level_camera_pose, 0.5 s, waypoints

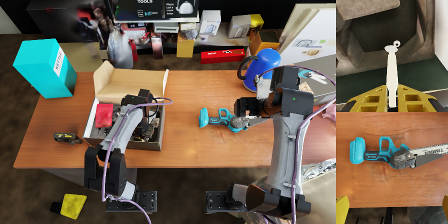R 292 618 358, 0 89 45, 100 2 -2, 93. L -126 794 327, -4 100 -7, 95 2 -31, 6. Camera 923, -2 87 49, 100 2 0
R573655339500589545600502498093 L468698332496600493595502469006

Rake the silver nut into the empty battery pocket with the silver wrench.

R573654339499589545600502498093 L470698334498600495596500471000
